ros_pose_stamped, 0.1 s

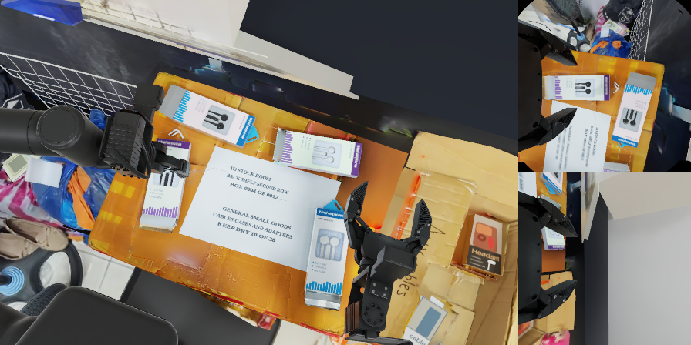R 485 -286 211, 96 12 -27, 12 -99 0, 101. L 336 164 76, 2 0 -100, 31 -95 1, 100. Camera 246 -118 1001, 19 9 -98, 44 -90 0
right_pose: {position: {x: 0.4851, y: -0.2863, z: 0.2113}, orientation: {x: -0.794, y: -0.049, z: -0.605, w: 0.036}}
right_gripper: {position: 0.1006}
left_pose: {position: {x: 0.3361, y: 0.1643, z: 0.0756}, orientation: {x: 0.988, y: 0.157, z: 0.010, w: 0.004}}
left_gripper: {position: 0.0996}

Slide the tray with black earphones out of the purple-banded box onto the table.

right_pose: {position: {x: 0.4850, y: -0.2857, z: 0.2112}, orientation: {x: -0.794, y: -0.049, z: -0.605, w: 0.037}}
right_gripper: {position: 0.0999}
left_pose: {position: {x: 0.3335, y: 0.1629, z: 0.0673}, orientation: {x: 0.987, y: 0.159, z: -0.004, w: 0.004}}
left_gripper: {position: 0.1000}
